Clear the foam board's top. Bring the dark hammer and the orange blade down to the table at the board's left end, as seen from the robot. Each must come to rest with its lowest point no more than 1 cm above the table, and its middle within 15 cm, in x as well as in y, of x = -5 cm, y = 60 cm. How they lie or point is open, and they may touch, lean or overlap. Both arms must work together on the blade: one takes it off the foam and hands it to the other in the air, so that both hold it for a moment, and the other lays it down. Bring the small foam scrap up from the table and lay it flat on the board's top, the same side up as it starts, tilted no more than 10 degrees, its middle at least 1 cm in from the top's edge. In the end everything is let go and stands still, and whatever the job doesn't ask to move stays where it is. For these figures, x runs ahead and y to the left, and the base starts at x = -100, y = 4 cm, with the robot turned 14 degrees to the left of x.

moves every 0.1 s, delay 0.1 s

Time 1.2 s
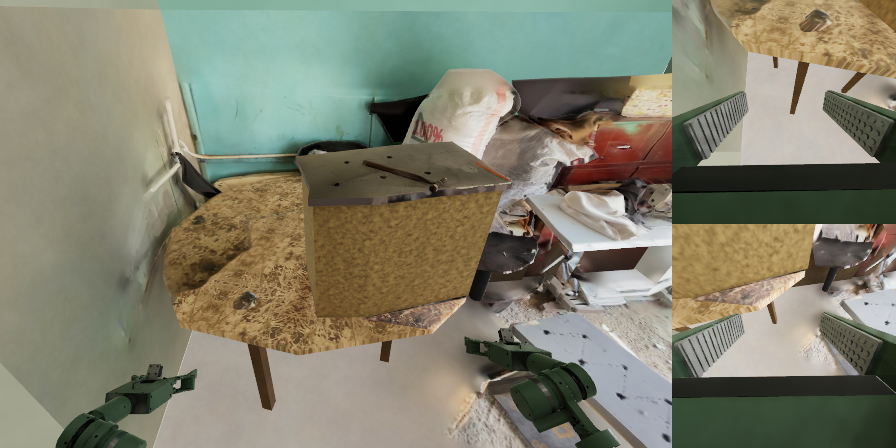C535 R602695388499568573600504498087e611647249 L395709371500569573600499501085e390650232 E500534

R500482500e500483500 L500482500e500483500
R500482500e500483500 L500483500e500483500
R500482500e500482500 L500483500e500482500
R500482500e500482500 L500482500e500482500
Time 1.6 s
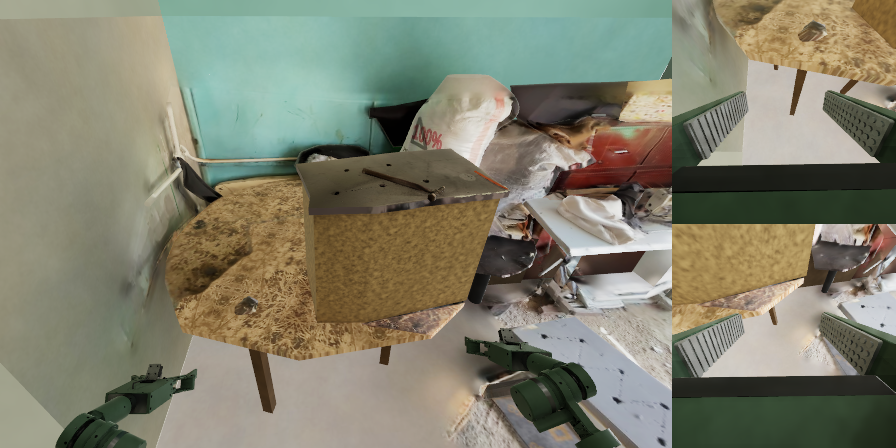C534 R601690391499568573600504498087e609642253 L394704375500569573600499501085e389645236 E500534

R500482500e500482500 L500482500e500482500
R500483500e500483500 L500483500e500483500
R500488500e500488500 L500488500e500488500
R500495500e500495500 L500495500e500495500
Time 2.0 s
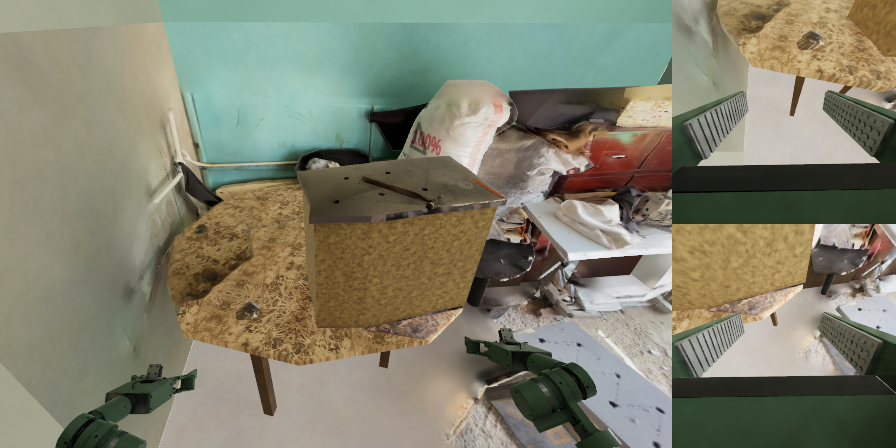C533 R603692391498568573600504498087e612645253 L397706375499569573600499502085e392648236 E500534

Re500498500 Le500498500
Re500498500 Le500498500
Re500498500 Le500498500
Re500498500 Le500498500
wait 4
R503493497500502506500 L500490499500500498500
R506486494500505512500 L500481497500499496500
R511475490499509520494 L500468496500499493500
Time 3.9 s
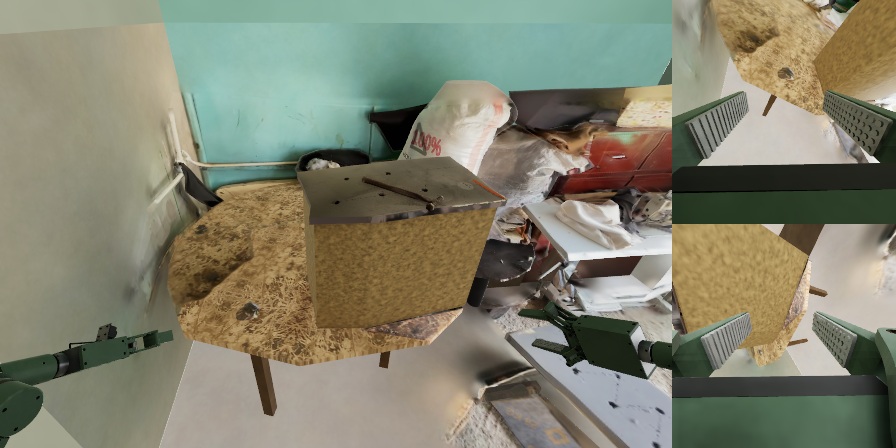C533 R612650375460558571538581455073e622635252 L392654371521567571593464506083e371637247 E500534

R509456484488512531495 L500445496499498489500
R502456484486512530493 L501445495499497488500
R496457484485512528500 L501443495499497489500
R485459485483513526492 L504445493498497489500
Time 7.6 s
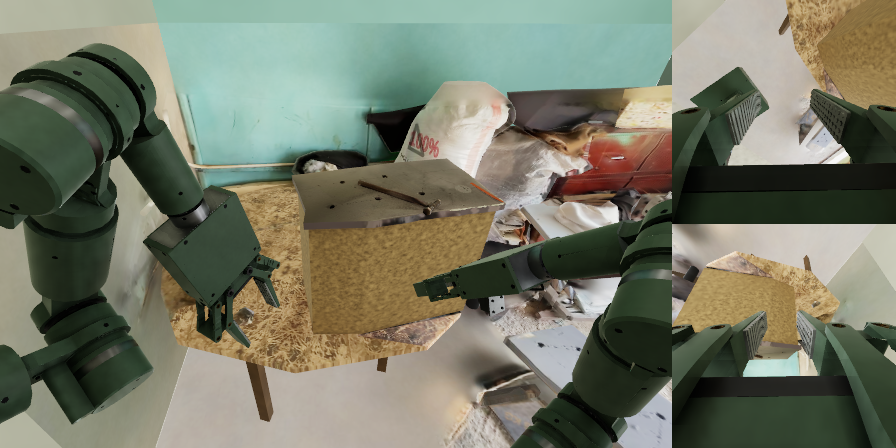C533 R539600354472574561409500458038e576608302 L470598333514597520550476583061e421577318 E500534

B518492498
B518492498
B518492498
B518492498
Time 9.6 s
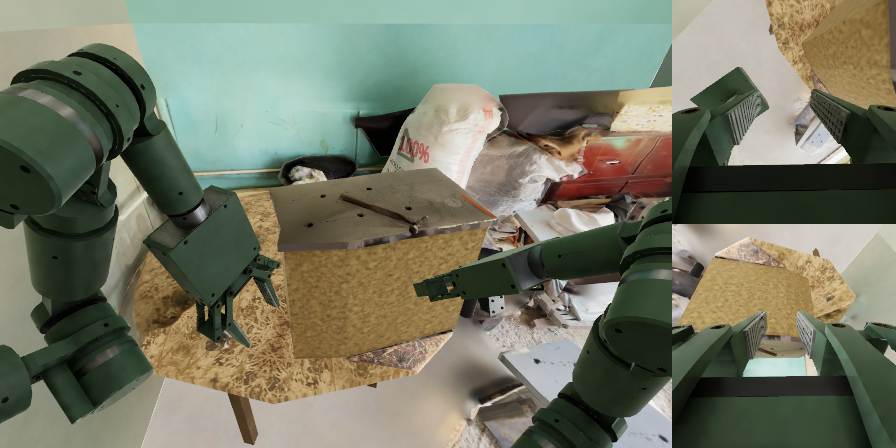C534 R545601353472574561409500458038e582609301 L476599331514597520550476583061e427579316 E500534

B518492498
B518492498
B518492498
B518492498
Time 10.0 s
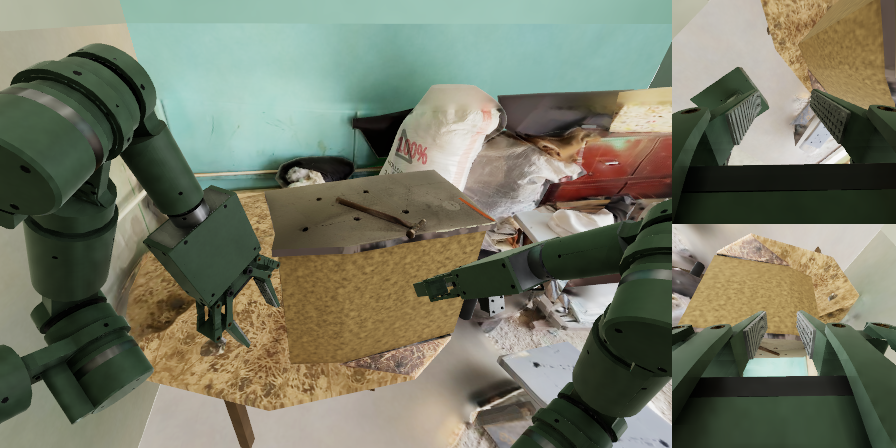C533 R543596353472574561410500457038e580604301 L474594331514597520550476583061e425573315 E500534

B518492498
B518492497
B518492497
B518492498
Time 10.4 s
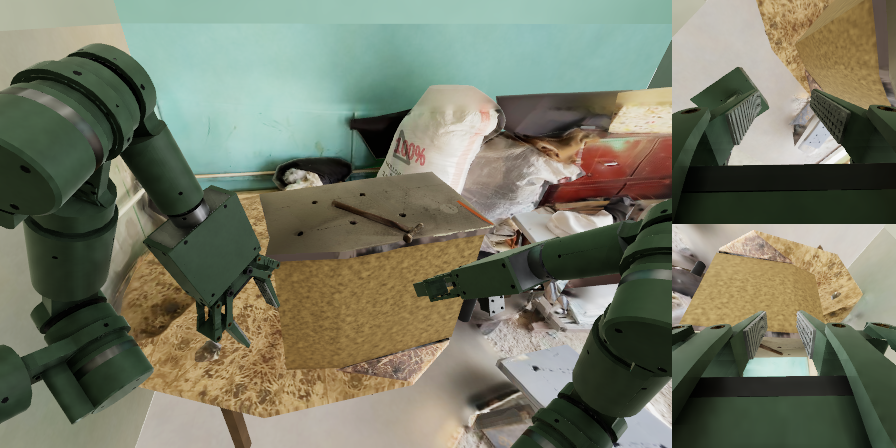C533 R541601352472574561410500457038e578609301 L472599330514597520550476583061e423578315 E500534

B518492498
B518493498
B518493498
B518492498
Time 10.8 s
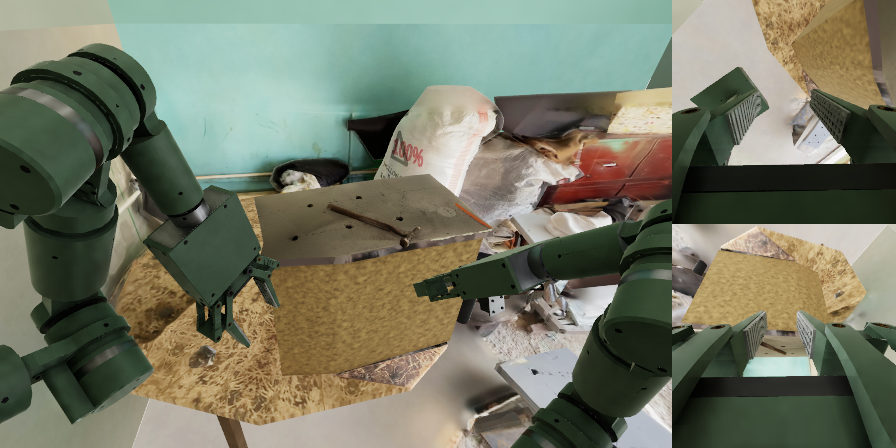C533 R541598353471574561410500457038e579606302 L472596331514597520549476583061e423576316 E500534

B518492498
B518492498
B518492498
B518492498
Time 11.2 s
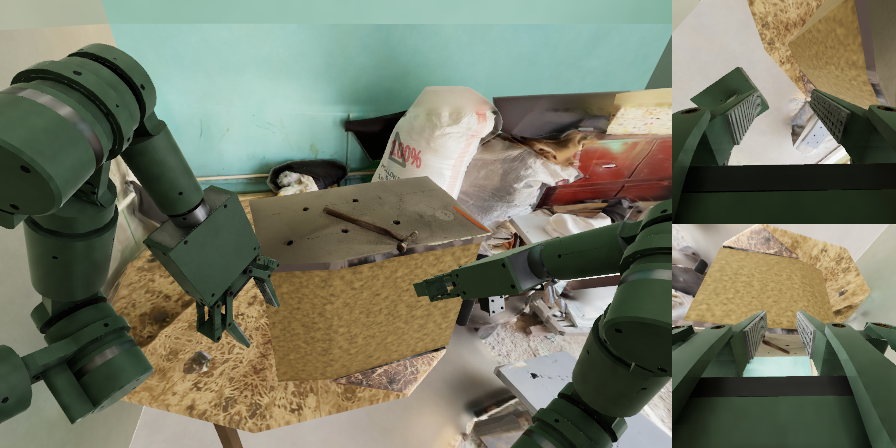C533 R541598354472574561410500457038e579606302 L472596332514597520549476583061e423576317 E500534

B518492498
B517492497
B517492498
B518492498
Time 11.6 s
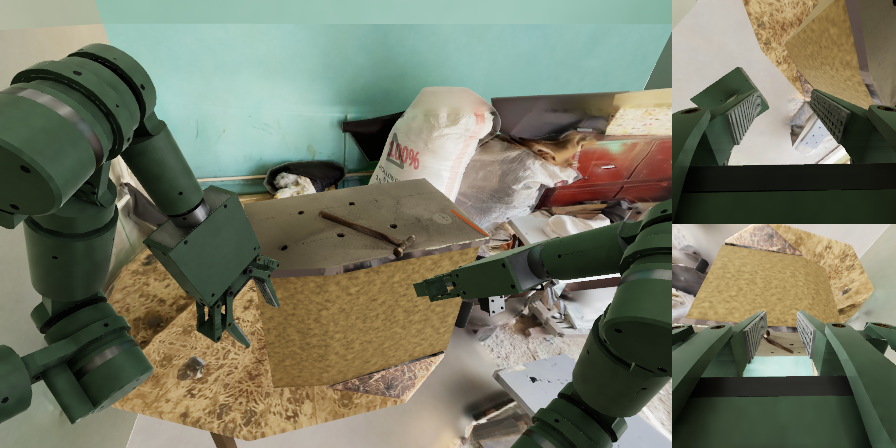C533 R539601348472574561410500457038e577609297 L471599326514597520549476583061e422579311 E500534

B518492498
B518492498
B518492498
B518492498
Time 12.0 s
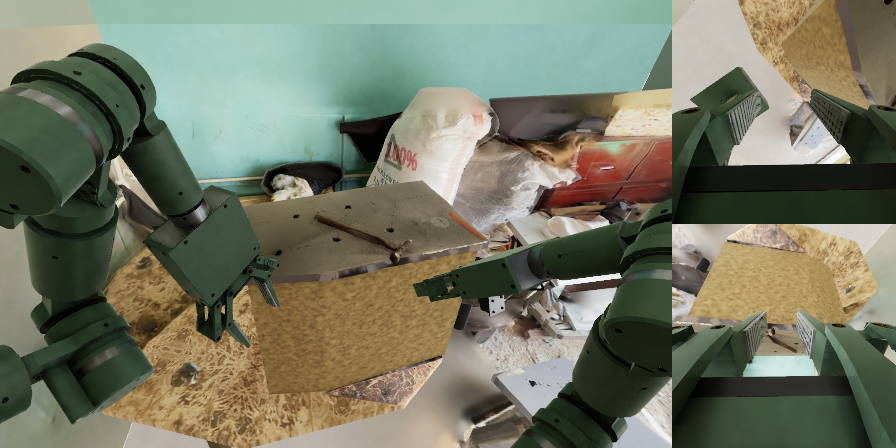C533 R541601349471574561410500457038e579609298 L472599327514597520549476584061e423579311 E500534

B518492498
B518492498
B518492497
B518492497
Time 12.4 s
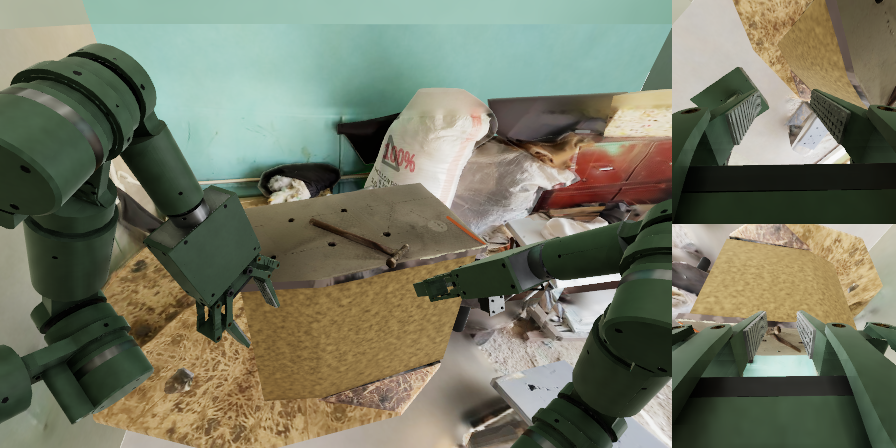C533 R543599349471574560410500457038e582607298 L475597327514597520549476584061e426576311 E500534

B518492498
B518492498
B518492498
B518492498
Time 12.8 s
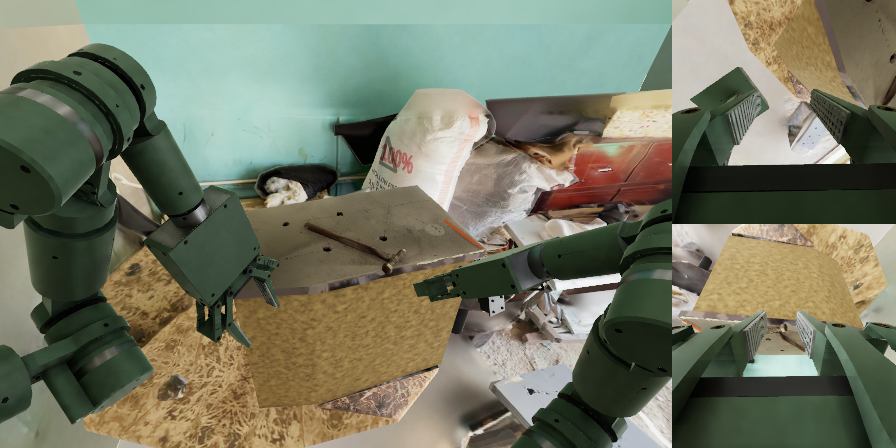C533 R540597353472574561409500459038e576605300 L471596332514597520551476583061e422575317 E500534

B518492498
B518492498
B518492498
B518492498
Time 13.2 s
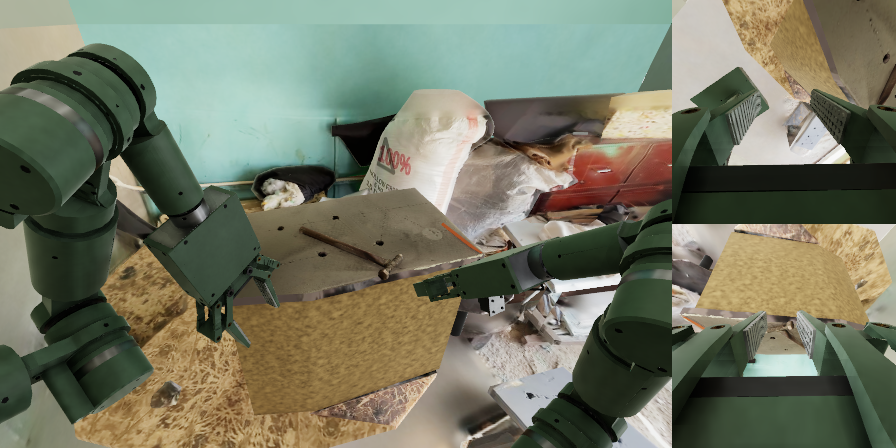C534 R543603356472574561410500457038e581611304 L474601334514597520549476583061e425581319 E500534

B518492497
B518492498
B518492498
B518492498
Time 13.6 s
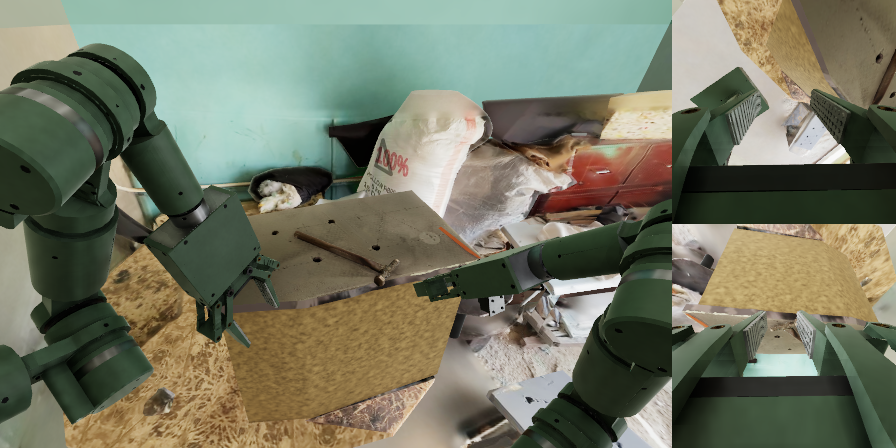C533 R539597351472574561409500458038e576605299 L470595329514597520550476583061e421575314 E500534

B518492498
B518492498
B518492498
B518492498
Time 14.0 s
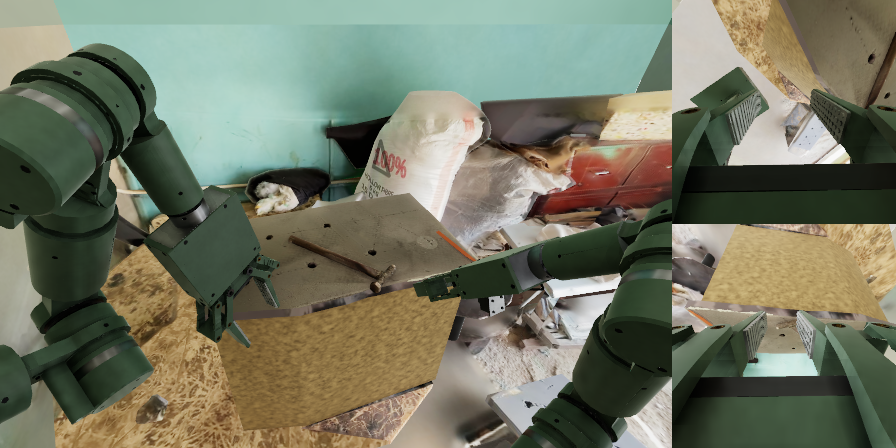C533 R542601354472574561409500458038e580609303 L474599332514597520550476583061e425578317 E500534

B518492497
B518493497
B518493498
B518492498
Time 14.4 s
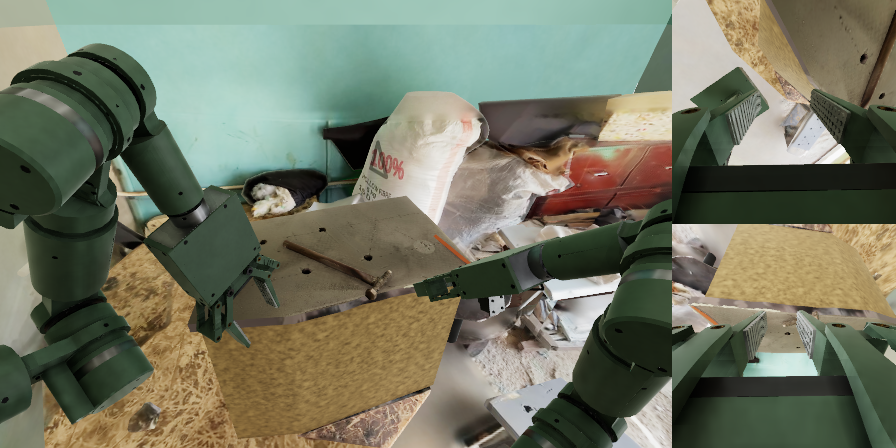C534 R541601352471574561410500457038e579609301 L473599330514597520549476584061e424579314 E500534

B517492498
B517492498
B518492498
B518492498
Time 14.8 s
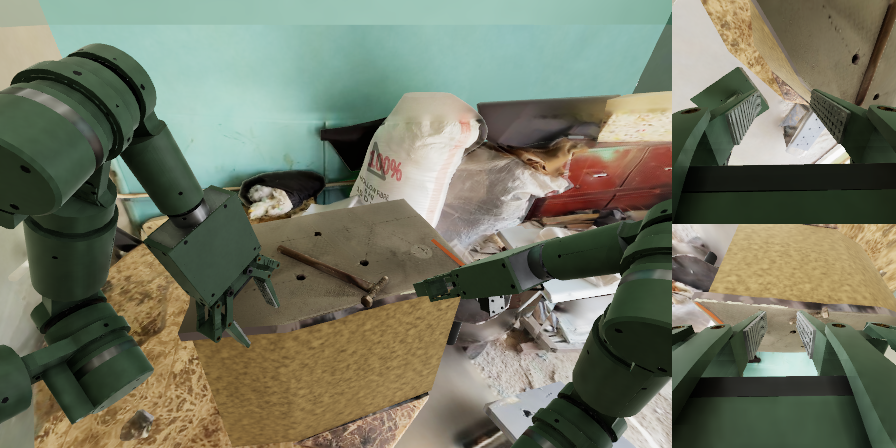C534 R541600352471574561410500457038e578608301 L472598330514597520549476584061e423577315 E500534

B518492498
B518492498
B518492498
B518492498
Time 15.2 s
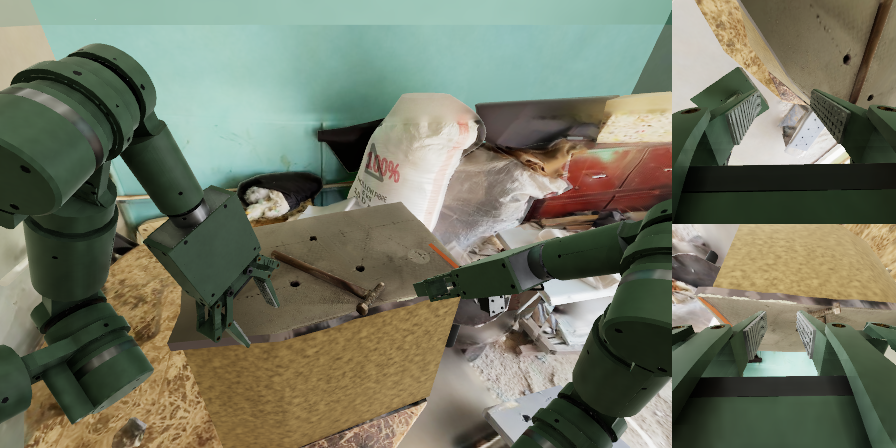C534 R541599356471574561410500457038e579607304 L473597333514597520549476584061e424576318 E500534

B518492498
B518492497
B518492497
B518492498
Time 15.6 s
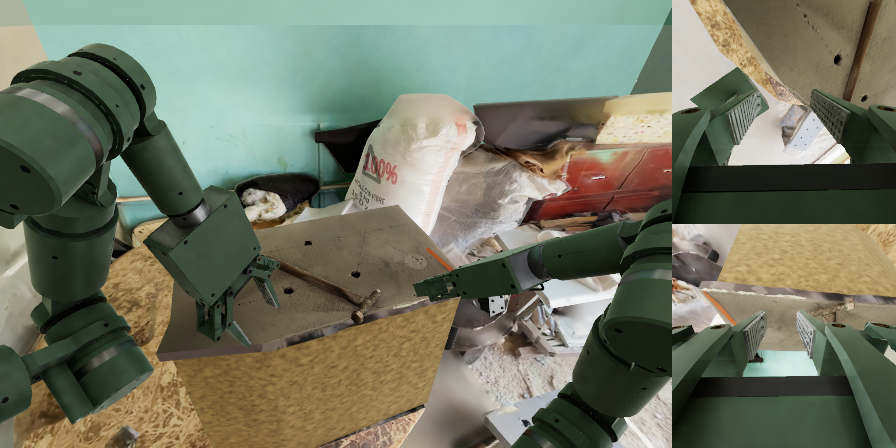C533 R542594353472574561409500458038e579602301 L473592331514597520550476583061e424571316 E500534

B518492498
B518492498
B518492498
B518492498
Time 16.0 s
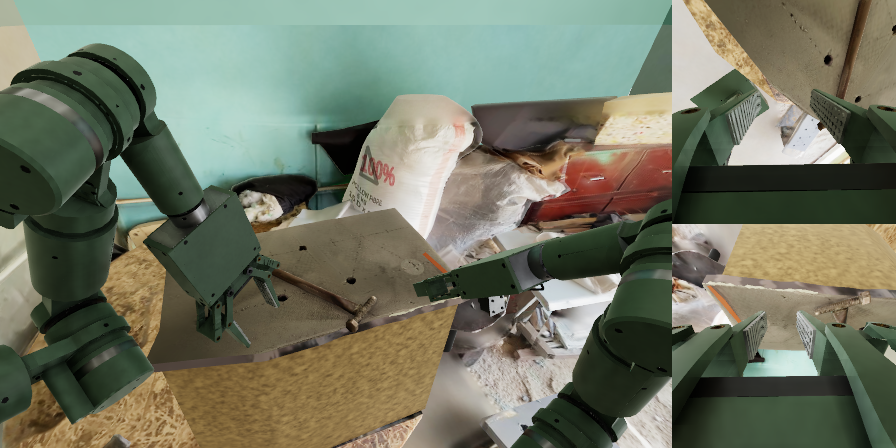C533 R543600352471574561410500457038e581608300 L474599330514597520549476584061e426578314 E500534

B518492498
B518492498
B518493498
B518493498
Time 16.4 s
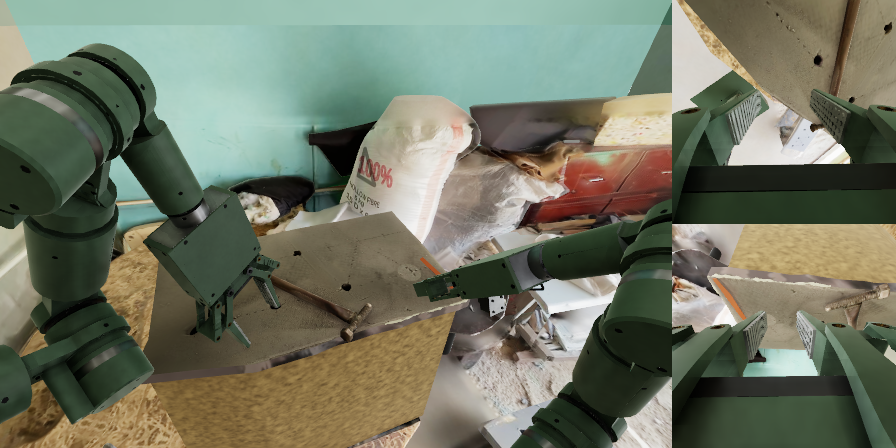C533 R545601353471574561410500457038e583609302 L477599331514597520549476583061e428578316 E500534

B518493498
B518492498
B518492498
B518492497
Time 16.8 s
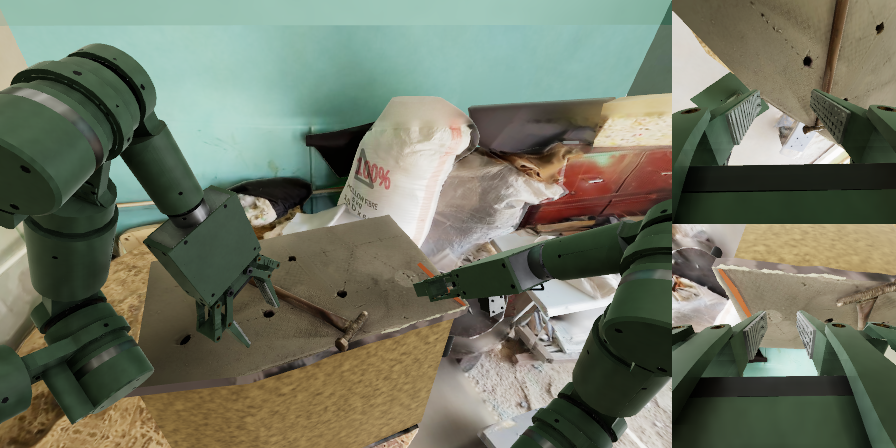C534 R540601353472574561409500458038e578609301 L472599331514597520550476583061e423578316 E500534

B518492497
B518492498
B518492498
B518492498
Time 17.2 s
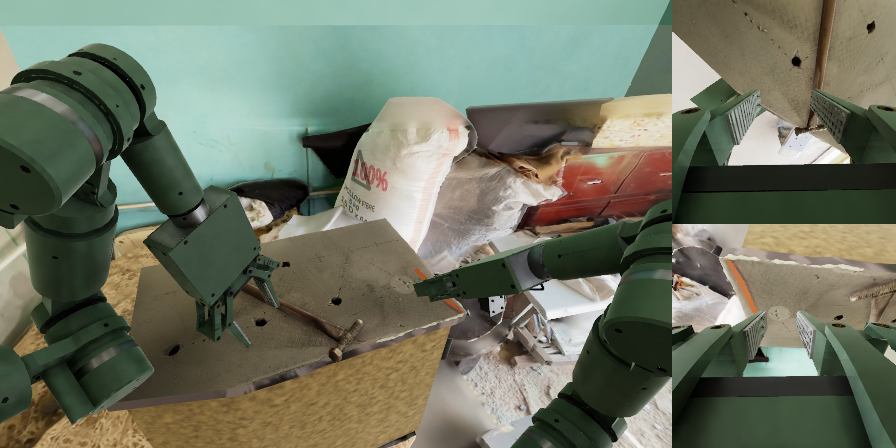C533 R540600353472574561410500457038e578608301 L471598331514597520550476583061e422578316 E500534

B518492498
B518492498
B518492498
B518492498
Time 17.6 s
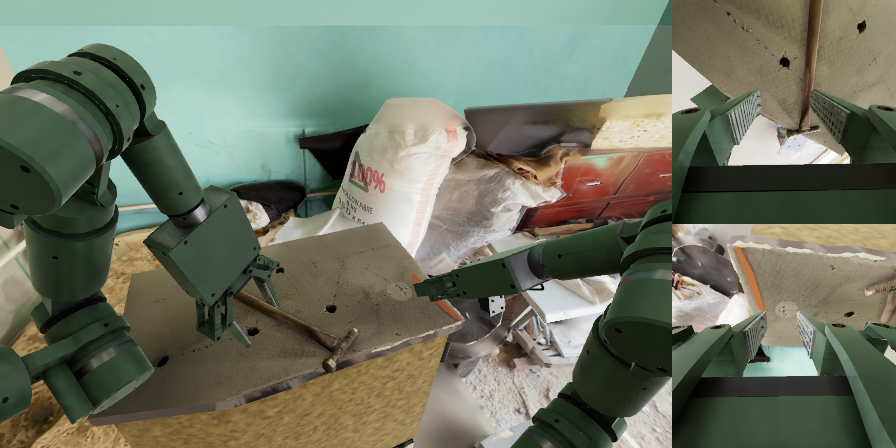C533 R539597353472574561409500458038e576605301 L470595331514597520550476583061e421575316 E500534

B518492498
B518492498
B518492498
B518492498
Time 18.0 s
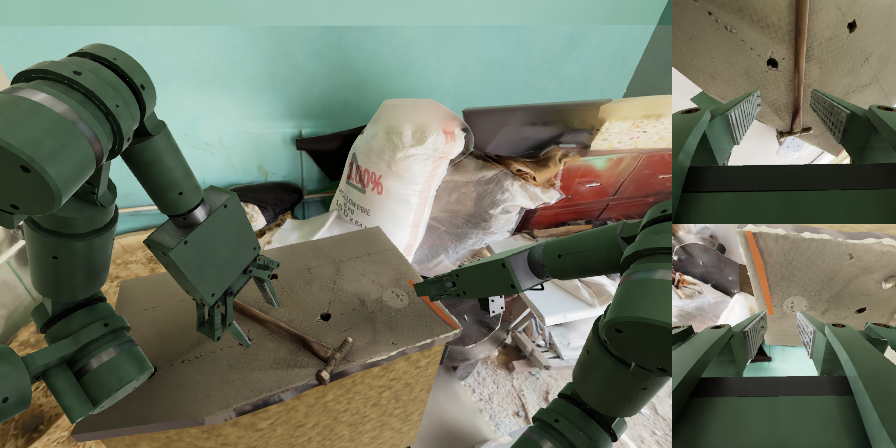C533 R540598350472574561410500457038e578606298 L472596328514597520550476583061e423576313 E500534

B517492497
B517492497
B518492498
B518492498
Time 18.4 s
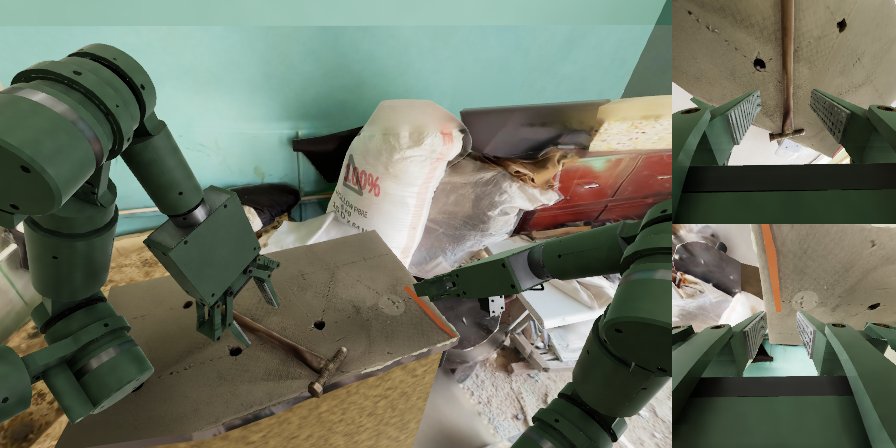C533 R542604353471574561410500457038e580612301 L473602331514597520549476584061e424581315 E500534

B518492498
B514494498
B509496499
hold
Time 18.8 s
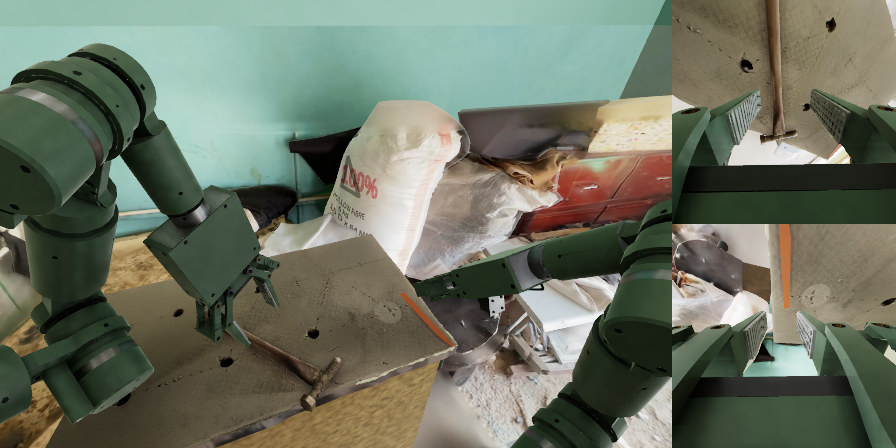C533 R540602353471574561410500457038e578610301 L472600331514597520549476584061e423580315 E500534

hold
hold
hold
L502506497496500503500
L504512495492499505500
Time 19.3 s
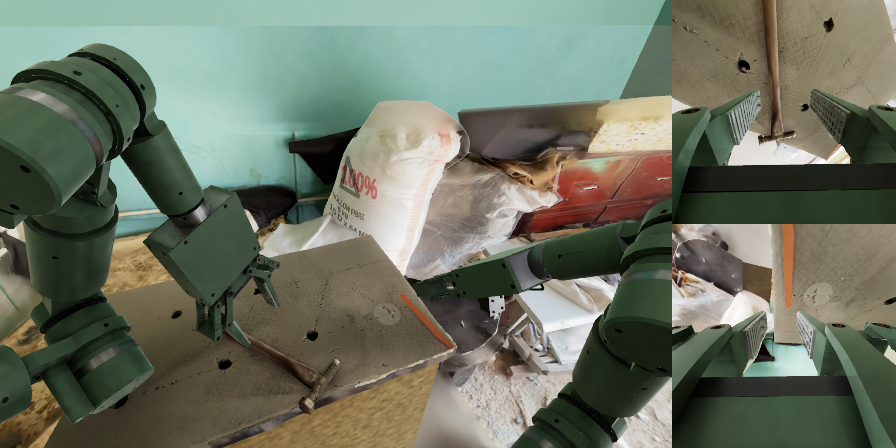C533 R540602353471574561410500457038e578610301 L472601330513597519549477584061e423580315 E500534

L505520493489499508491
L506527490486499510491
L505524493490499506492
L502520497496500502500
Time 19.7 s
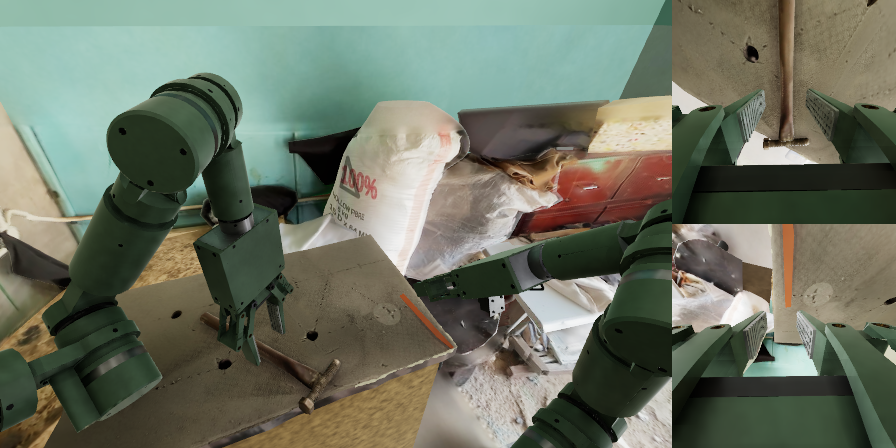C533 R540602353471574561410500457038e578610301 L474610327502600502549497587051e427580314 E500534

L500516499
L500514500
L500508500
hold
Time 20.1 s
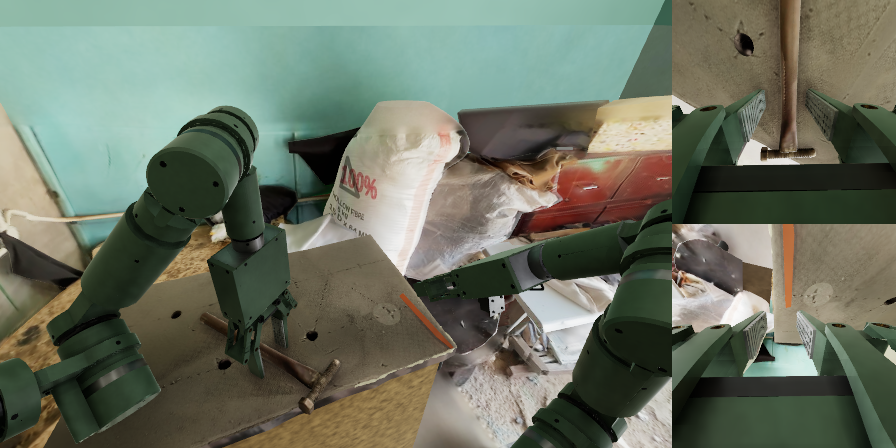C533 R540602353471574561410500457038e578610301 L474617327500600500549500587050e426584313 E500534

hold
hold
L500499500500500500460
L500499500500500500460
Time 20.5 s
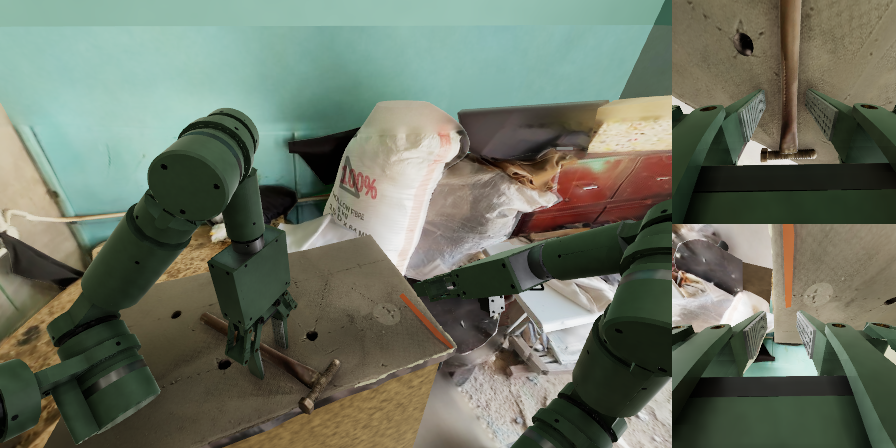C533 R540602353471574561410500457038e578610301 L474617327500600500549500587044e426584313 E500534

L500500500500500500462
L500500500500500501476
L500500500500500500476
L500500500500500500476
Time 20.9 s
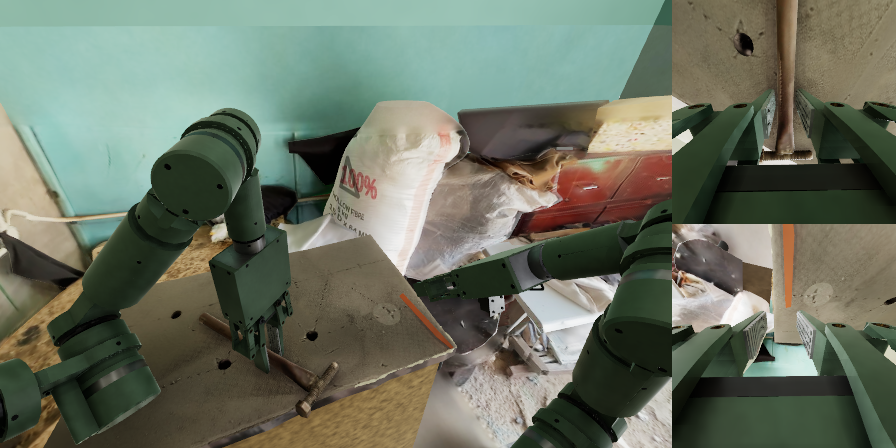C533 R540602353471574561410500457038e578610301 L474617327500600500549500587026e426584313 E500534

hold
hold
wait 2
L498490500
L496481500
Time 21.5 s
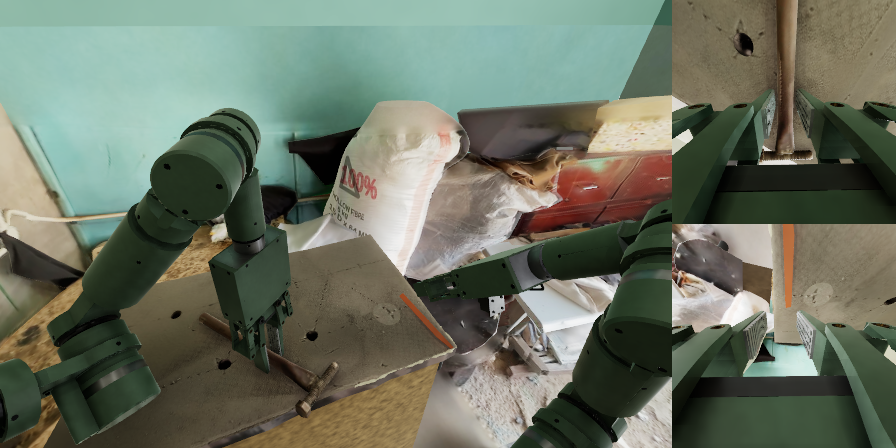C533 R540602353471574561410500457038e578610301 L474615326500600499550501587026e426582314 E500534

L487473507501502499490
L478468513502504498490
L468480524505508497490
L461494533506511496490
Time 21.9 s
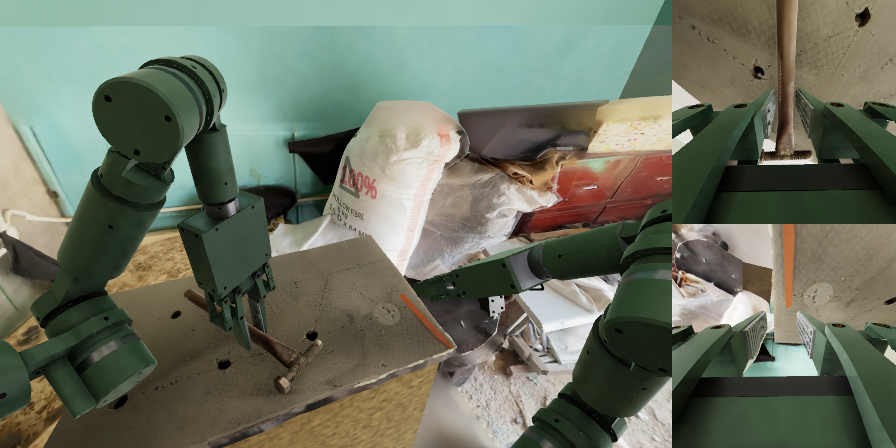C533 R540602353471574561410500457038e578610301 L464605333503600503556496582026e419577316 E500534

L458499535506511497490
L458500536506511497490
L457500534506510497490
L454500532506510498490
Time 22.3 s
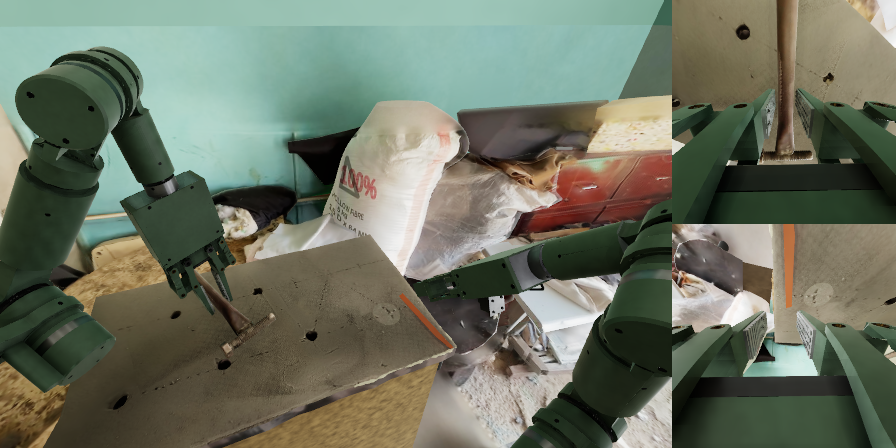C533 R540602353471574561410500457038e578610301 L448604346508599511568486572026e403578319 E500534

L452501526505509499490
L450501522504508500490e464508495
L448502516503508500490e467508493
L447502510502507501490
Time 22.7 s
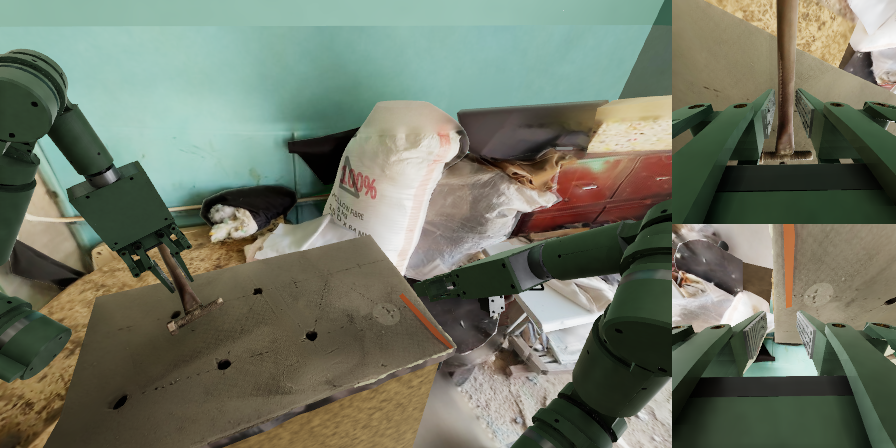C533 R540602353471574561410500457038e578610301 L427605357512598516578481559026e385580317 E500534

L446502504501506502490
L445502499500505502490
L446502494499504503490
L446502490498504503490
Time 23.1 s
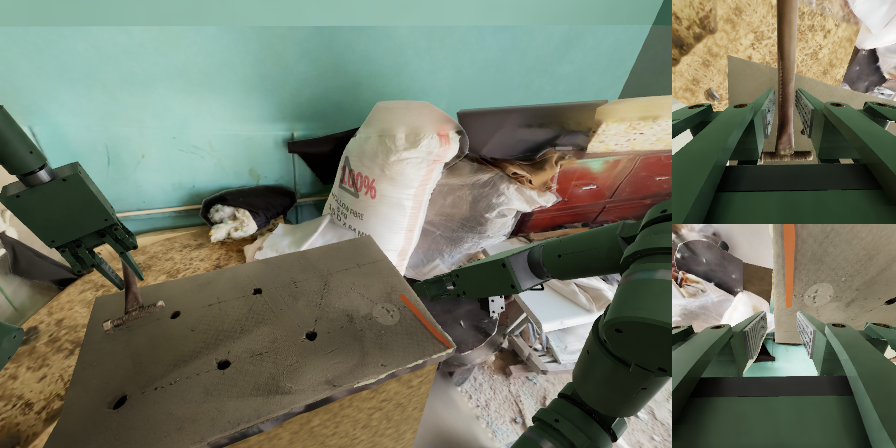C533 R540602353471574561410500457038e578610301 L400606358510598516584483551025e367582312 E500534

L446503488498503503490
L447504487498503503490
L449509485498503503490
L449513484497502504490
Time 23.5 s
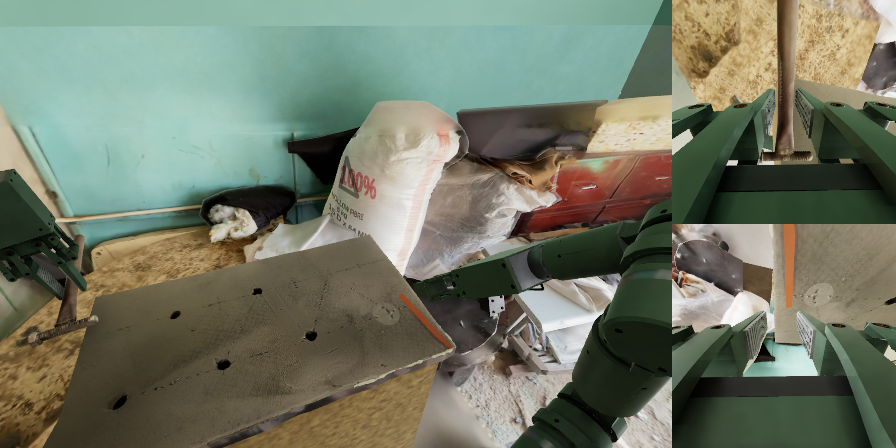C533 R540602353471574561410500457038e578610301 L377608352506599513588489546025e353583304 E500534

L453521483497503504490
L457527481497503503490
L466536479497503502490e472519466
L474543480498503502490e476524464
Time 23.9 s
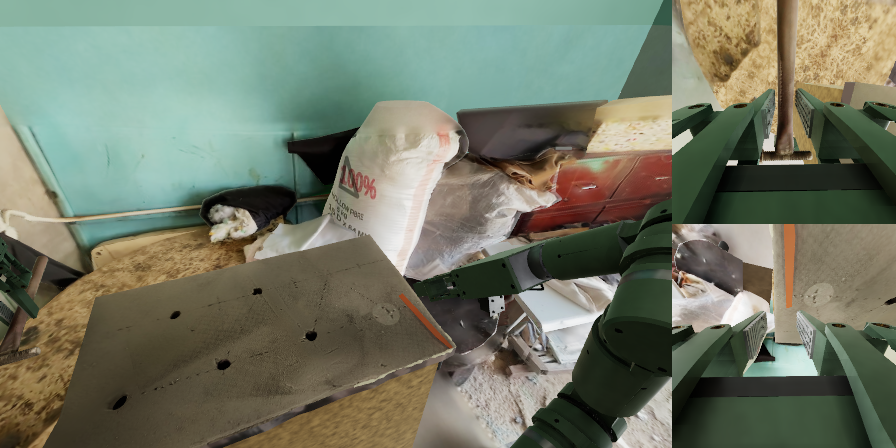C533 R540602353471574561410500457038e578610301 L359620344502600509591494542025e342590292 E500534

L482548480497502502490
L490552480497501501490
L498553481
L503553482498501501490
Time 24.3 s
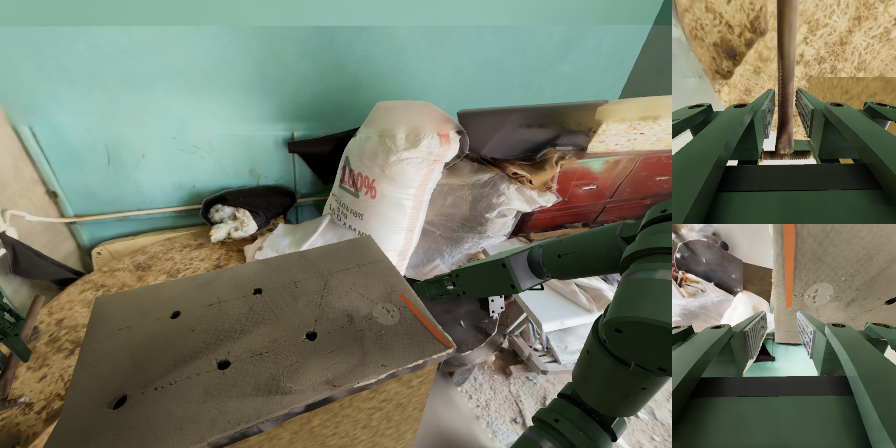C533 R540602353471574561410500457038e578610301 L354641336501600506591497540026e337602278 E500534

L505553483
L507553483498502500490
L507554482
L507554482
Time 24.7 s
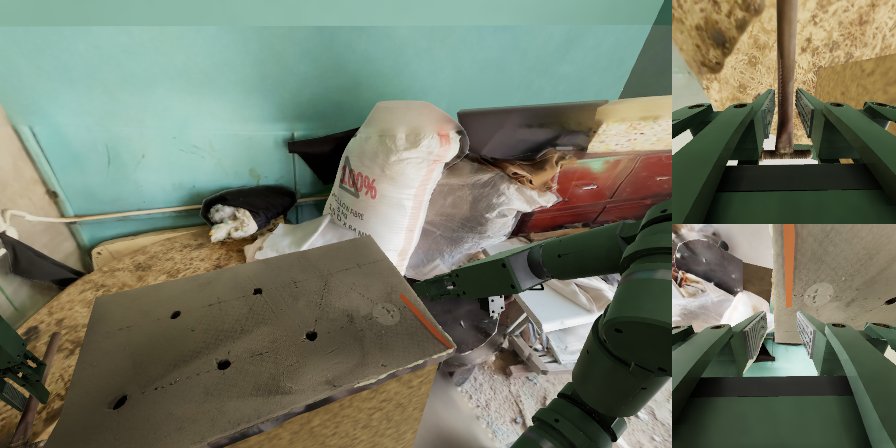C533 R540602353471574561410500457038e578610301 L356662331500600505592498538026e338613267 E500534

L507553482498501500490
L508552482
L508553482498501500490
L508553482
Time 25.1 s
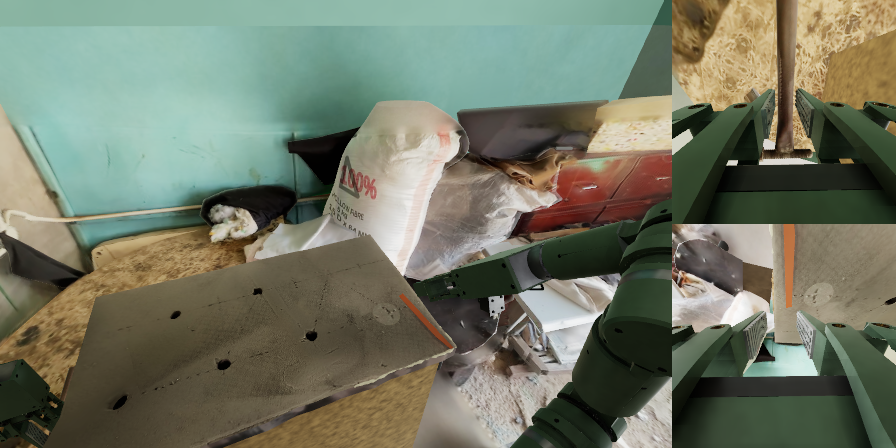C533 R540602353471574561410500457038e578610301 L360688323500600503593499537026e342624253 E500534

L508552482498501500490
L507552482
L507551483498501500490e515515481
L507548484e516514485
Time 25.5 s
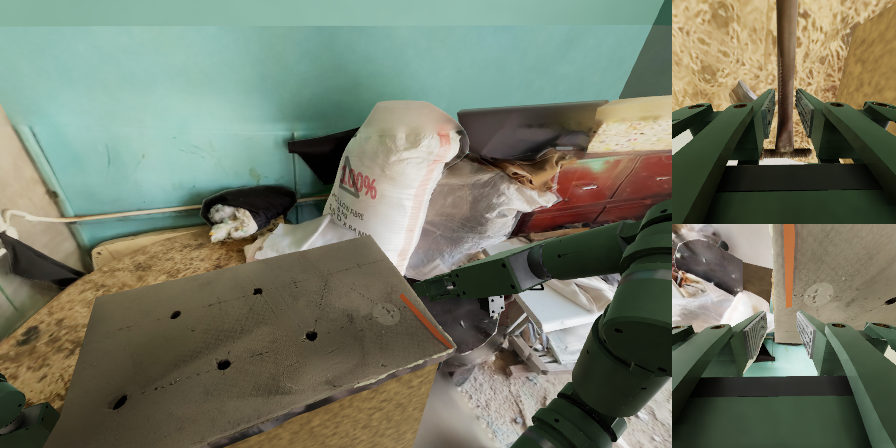C533 R540602353471574561410500457038e578610301 L363710317500600501593500536026e346630244 E500534

L506540489499501500490
L503534492
L501527495
L501521497
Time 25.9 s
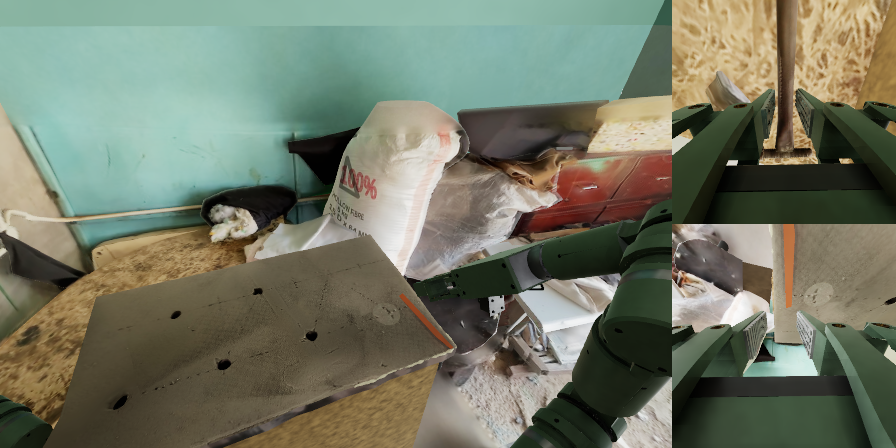C533 R540602353471574561410500457038e578610301 L365724314500600501594500535026e350633240 E500534

L500518499
L500517499
L500516500
L500515499
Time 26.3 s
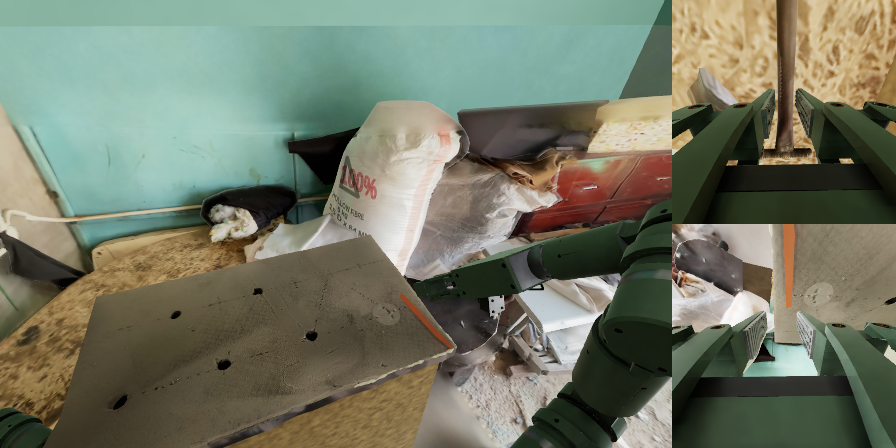C533 R540602353471574561410500457038e578610301 L365734313500600500594500535026e352635240 E500534

L500507499499500500526
L500501500499500500526
L500500501500501500524
L500500500500501500509
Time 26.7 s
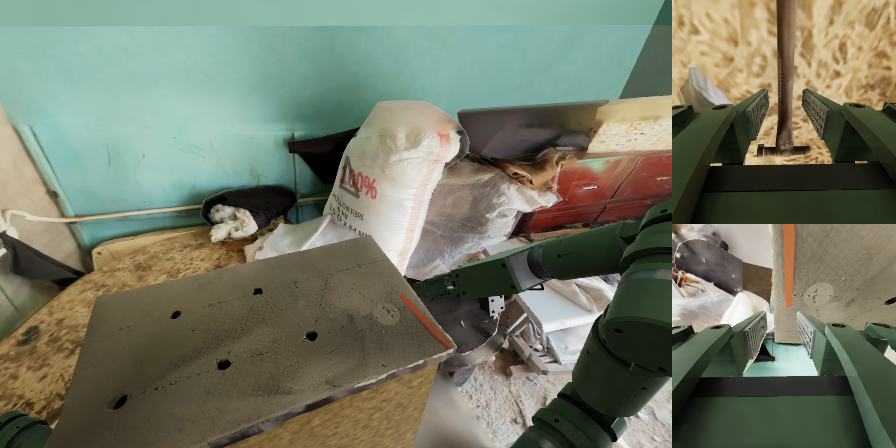C533 R540602353471574561410500457038e578610301 L365736313500600500594500535048e353635241 E500534

hold
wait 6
L500491500
L500482500
L498469499501498500500
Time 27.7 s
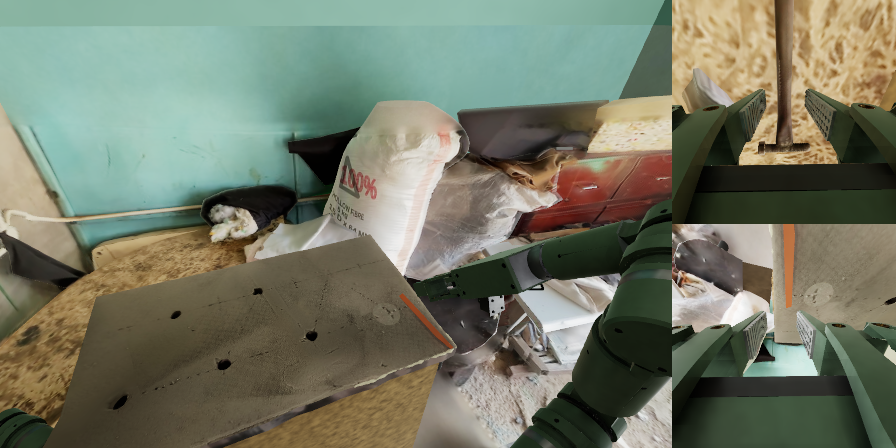C533 R540602353471574561410500457038e578610301 L365732313500600500594500534048e352634240 E500534

L496458498501496500500
L485460491502485502511
L475464484504475503511
L473474481504472503516
